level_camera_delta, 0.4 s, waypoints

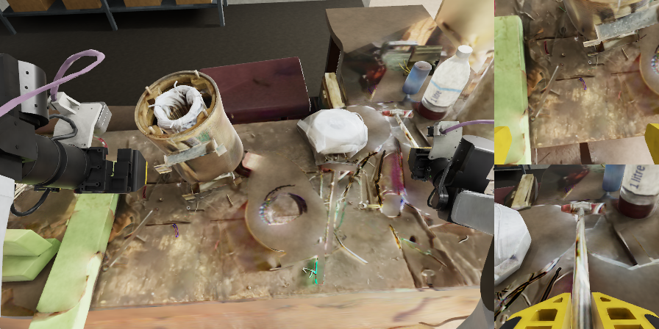R 378 592 468, 7 43 90, 100 0 -7, 13. L -251 388 286, 5 87 48, 100 -3 -5, 94. Camera 706, -5 80 60, 100 6 0

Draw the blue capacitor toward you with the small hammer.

R504522538499504501487
